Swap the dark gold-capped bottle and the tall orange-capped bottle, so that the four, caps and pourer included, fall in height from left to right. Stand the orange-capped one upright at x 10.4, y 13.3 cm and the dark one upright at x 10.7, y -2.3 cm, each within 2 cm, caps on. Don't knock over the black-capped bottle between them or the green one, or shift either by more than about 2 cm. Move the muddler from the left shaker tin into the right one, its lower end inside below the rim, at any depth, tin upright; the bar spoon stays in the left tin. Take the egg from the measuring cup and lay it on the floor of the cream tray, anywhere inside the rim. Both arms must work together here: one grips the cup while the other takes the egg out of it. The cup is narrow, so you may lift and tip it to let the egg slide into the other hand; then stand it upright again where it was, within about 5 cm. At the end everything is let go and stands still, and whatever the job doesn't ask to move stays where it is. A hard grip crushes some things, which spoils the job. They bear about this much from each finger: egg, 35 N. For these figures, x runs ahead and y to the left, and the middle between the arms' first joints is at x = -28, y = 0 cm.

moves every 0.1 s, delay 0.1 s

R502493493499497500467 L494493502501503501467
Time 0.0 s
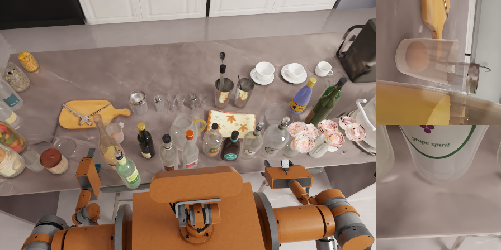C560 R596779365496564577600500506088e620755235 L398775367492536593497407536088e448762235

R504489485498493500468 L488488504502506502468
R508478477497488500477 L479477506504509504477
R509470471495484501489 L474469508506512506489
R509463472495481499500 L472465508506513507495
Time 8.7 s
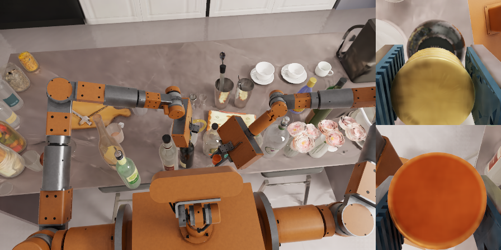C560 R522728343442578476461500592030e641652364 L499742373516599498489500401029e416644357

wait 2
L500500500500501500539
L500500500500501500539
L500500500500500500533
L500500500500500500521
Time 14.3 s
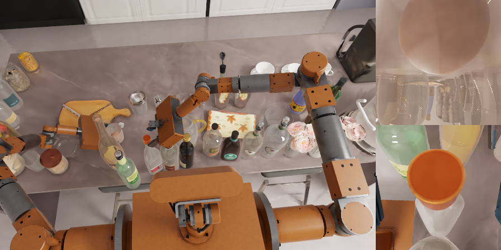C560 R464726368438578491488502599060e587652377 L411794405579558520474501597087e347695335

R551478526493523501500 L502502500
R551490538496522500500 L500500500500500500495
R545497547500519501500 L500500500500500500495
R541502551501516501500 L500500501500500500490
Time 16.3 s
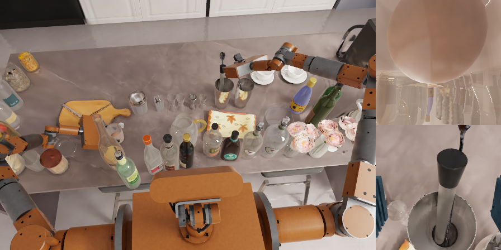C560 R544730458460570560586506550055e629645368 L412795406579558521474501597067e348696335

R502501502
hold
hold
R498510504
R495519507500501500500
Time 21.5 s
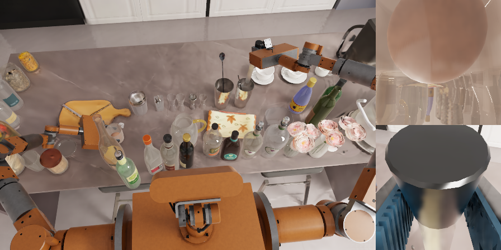C560 R570709464471549582594499534027e646640356 L412795406579558521474501597067e348696335

R501547500
R500548499
R497547498500500499500
R494547498500500497500
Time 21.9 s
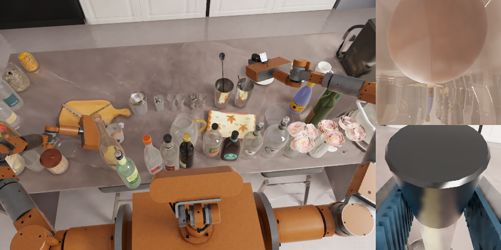C560 R570729464471549582594498534027e647655361 L412795406579558521474501597067e348696335

R488543497500500495500
R484538497500499493500
R485525497500499494500
R490516498500500495500
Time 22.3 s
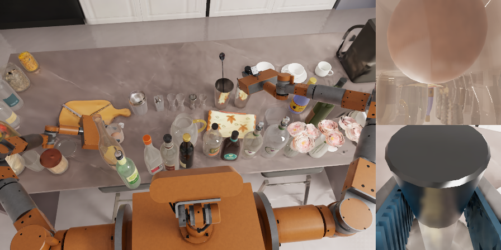C560 R566746462475551582593491534027e643666366 L412795406579558521474501597067e348696335

R495507500
R498502500
hold
hold
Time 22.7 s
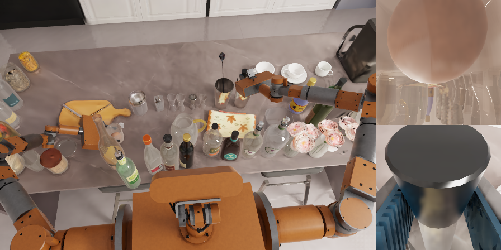C560 R564748462477552582593488534027e640668368 L412795406579558521474501597067e348696335

R499500500500500500531 L500492501
R499501500500500500531 L500485501
R500500500500500500523 L498472507501500501500
R500499500500500500510 L496463513502501501500
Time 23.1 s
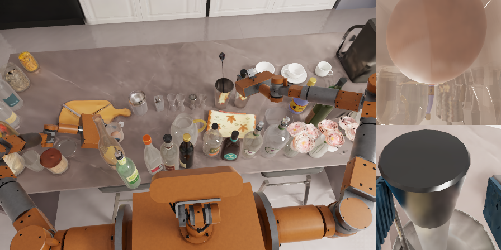C560 R564748462477552582593488534052e640668368 L412791406579558520475501597067e348693335

R502495493 L491457529505501502500
R504491485 L487456541508501504500
R504479474500502504500 L488459549510502505500
R503469467499503507500 L491461552511502505500
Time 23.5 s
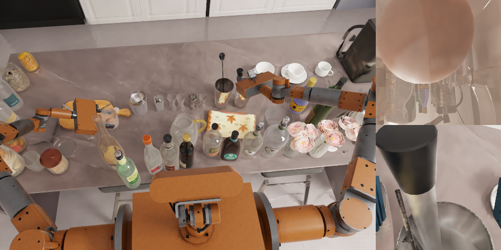C560 R565745458477552582593489534058e642666366 L408774419577560524477492597067e348682337

R489460472498506516500 L508457541512501507500
R477454479497510524500 L523451530513500509500
R462459482495509525500 L535445517513500508500
R454464485494506524500 L539446510513500508500
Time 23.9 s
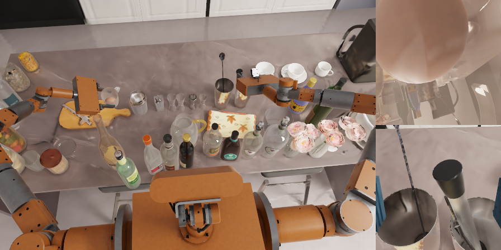C560 R559729447473549583596515523058e648663362 L413756435570563534479472594067e352671341

R449468485495504523500 L544447502512500507500
R448470484495503522500 L545449499511499507500e503462493
R446473484494502522494 L546451497511499507500
R446473485494502522494 L546451498512499508500
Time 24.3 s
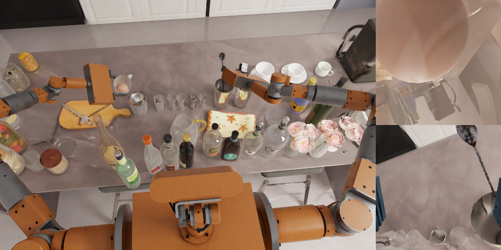C560 R538715441462544581586549514056e642665367 L430735436561564546482454587067e353653338

R446473485493502522487 L546451499514499509500
R446473485493502522487 L546450503516498509500
R446472486493503523488 L545451506518498510500
R446472486492503525493 L544452509519498511500
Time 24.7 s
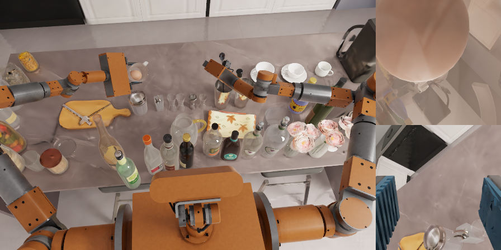C560 R516703435452538579565576504041e630670373 L449715438551559562486434574067e365636339

R446472487492503525500 L540455514521498511500
R447473489492503525500 L536458517522498511500
R454477490492503523500 L529467516519498510500
R461481491493502520500 L523474515516499509500e544483502
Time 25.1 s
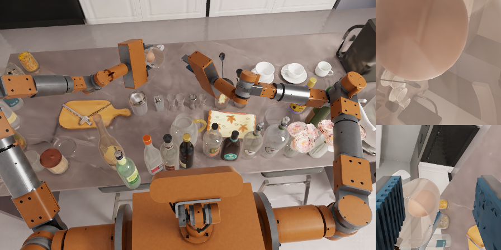C560 R495691429443527577533594491036e615677378 L464697444539545580496414550067e384623341

R471485494495501514500 L516481512512499506500e533489502
R480490496496501510500 L510486510510499505500
R490495498498501505500e487519500 L505494505505500503500
R496500498e493516499 L502499501
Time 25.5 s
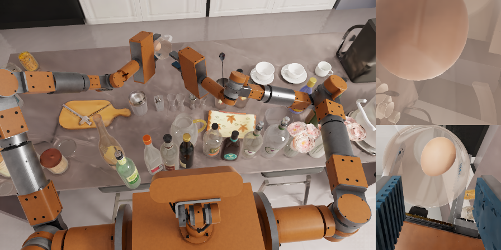C560 R484685428440521577514598484036e605683379 L470689449535534587503407535067e396619342

hold
hold
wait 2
R497502505 L500499500502500501500
R494505509 L501498500503500502500
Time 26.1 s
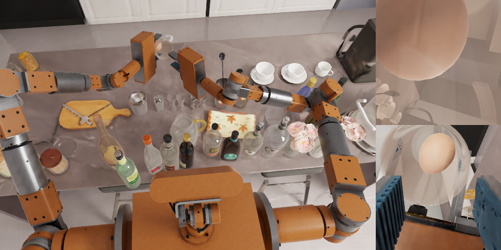C560 R483686428440522577514598483036e603688379 L471689449535534588504406534067e397618342

R493506511 L501497499506500504500
R493506511e492514499 L502494498509500506500
R493506510e492515499 L503494497510500507500
R493507509 L503494496512500508500
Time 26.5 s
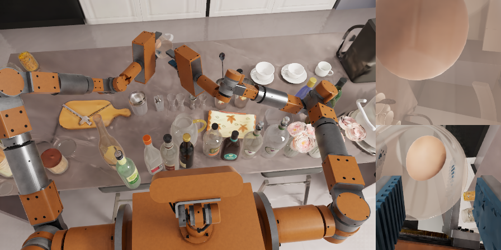C560 R481688432440522577514598483036e601690379 L471687449532526591510404525067e400618343

R496503505 L503495496511500508500
L503496496509500507500
L502495497509500507500
L503496496510500507500
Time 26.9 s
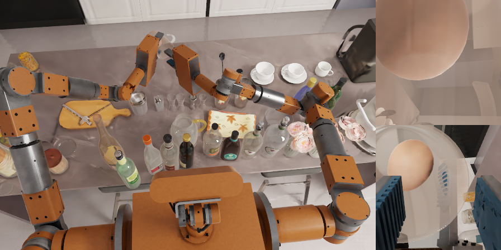C560 R479689434440522577514598483036e599692379 L472685447530516594520403510067e406618343

L503497496508500506500
L503498497506500505500
L502498498504500503500
L501499499503501502500
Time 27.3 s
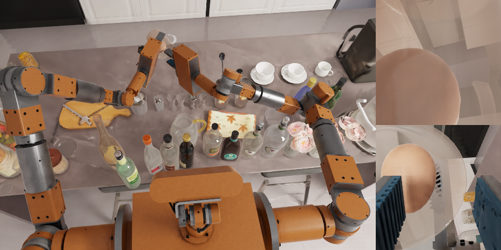C560 R479689434440522577514598483036e599692379 L472683446528508596528404500067e410618344

hold
Le505498499
Le506497498
hold
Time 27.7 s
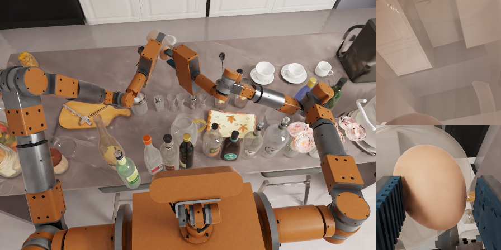C560 R479689434440522577514598483036e599692379 L472684446529507596530405498067e411618344

hold
hold
hold
R499501500 L500500500500499500507
R497502500499499500500 L500500499
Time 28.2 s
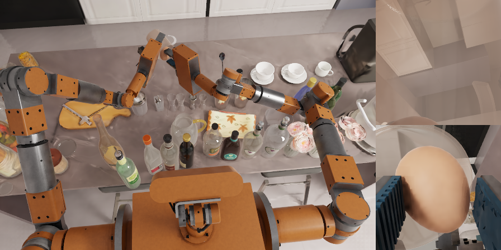C560 R479689434440521577514598483036e599692379 L472684446529507596530405498067e412618344

R498501500499499500508
R499499501500500500508
R499498501500500500509 L500500500499500499500
R499498501500500500505 L500501501498500498500
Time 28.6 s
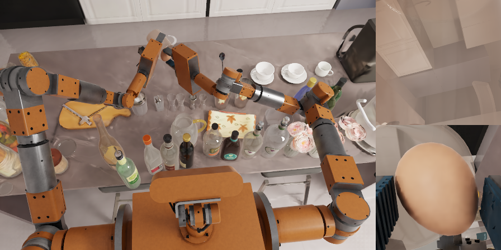C560 R479689434440522577513598482045e599692379 L472684446528507596530405498067e413618344

R499498501500500500506 L499501501498500498500
R499498501 L499501501498500499500
R499499502 L499501501497500499500
R498501503 L500501501497500498500
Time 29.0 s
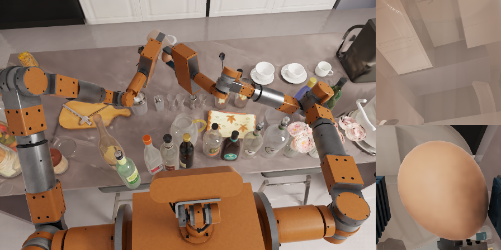C560 R478689435440523577514597482052e599691379 L472684446529509595529404501067e411617344

R497502504 L499500501498500498500
R496503504 L499501500498500498500
R497503504
R497504503
